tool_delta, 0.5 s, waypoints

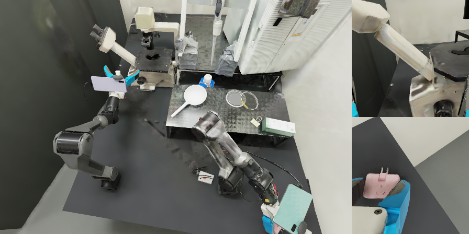R 431 869 -25, 45 78 -43, -67 -1 -74, 66. L -278 718 708, 2 3 100, 99 10 -3, 157. Camera 921, 1 87 49, 100 -1 0

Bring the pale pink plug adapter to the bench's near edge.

R497501503500499501460 L500500500
